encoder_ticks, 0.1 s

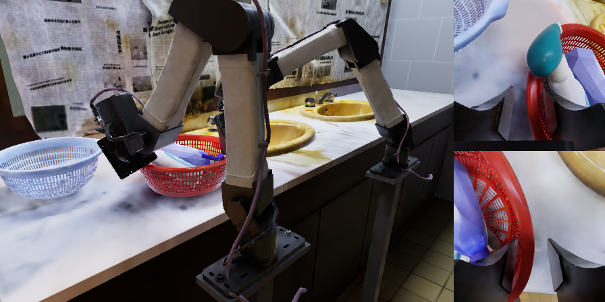R joints 52 123 96 -39 21 62, 328 62 57, 52 8 -85, -18 -96 -21, 44. L joints 17 94 34 33 36 -7, 397 327 77, 86 -34 -37, -19 -91 38, 43. Camera -296 663 367, 69 -65 -33, -69 -73 0
2643,3448,3139,1610,2290,2752,44,2246,3115,2436,2418,2455,1963,43

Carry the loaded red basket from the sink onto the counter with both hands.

2643,3436,3140,1612,2287,2761,43,2243,3111,2428,2408,2445,1933,43
